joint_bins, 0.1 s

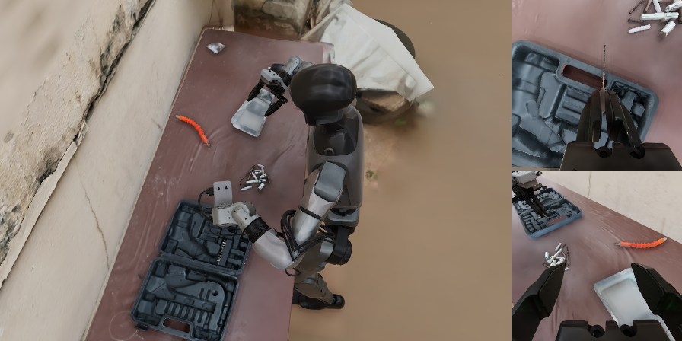R joints 0 -37 -39 -25 18 38 80, 229 -219 154, 57 68 -46, 74 -67 -6, 82. L joints -37 60 -24 -20 -10 53 -65, 258 133 63, 13 -49 -86, -96 -28 2, 5. Camera 73 674 1119, 10 -55 -83, -98 -19 1

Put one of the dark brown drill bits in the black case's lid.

127 121 137 131 130 122 128 126 138 133 140 132 125 124 129 0
